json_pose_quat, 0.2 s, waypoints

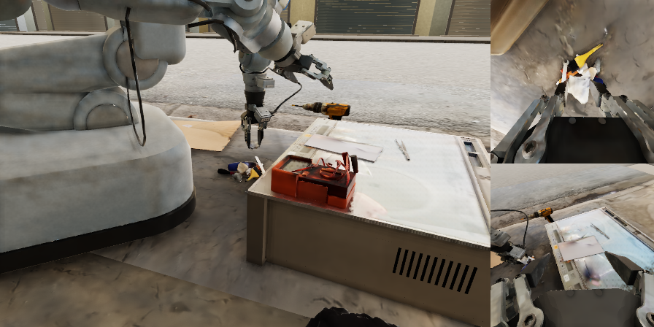R 298 -323 372, 78 24 -59, 28 -96 -2, 101. L 305 -8 118, 0 0 -100, -100 -3 0, 38. Camera -196 -961 512, 40 82 -40, 90 -44 0
{"right": {"position": [0.298, -0.323, 0.372], "rotation": [0.072, -0.882, -0.123, -0.450], "gripper": 0.101}, "left": {"position": [0.305, -0.008, 0.118], "rotation": [0.002, -0.718, 0.696, 0.001], "gripper": 0.038}}

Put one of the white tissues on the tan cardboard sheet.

{"left": {"position": [0.299, 0.015, 0.118], "rotation": [0.002, -0.721, 0.693, 0.002], "gripper": 0.032}}
